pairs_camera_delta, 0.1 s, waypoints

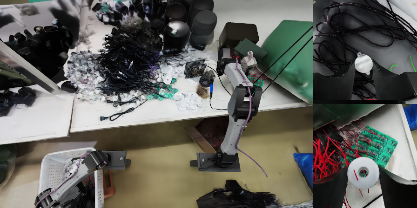R 509 -166 928, 94 6 32, 8 91 -40, 57. L -562 679 1117, -47 70 54, -69 -67 27, 33. Camera 920, -2 -37 -93

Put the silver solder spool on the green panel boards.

R: position x=+0 y=-1 z=-5 rotation rx=+0.7 ry=+0.7 rz=-0.7 grip=-41 | L: position x=-3 y=+2 z=-3 rotation rx=-0.2 ry=-0.2 rz=+0.8 grip=+16
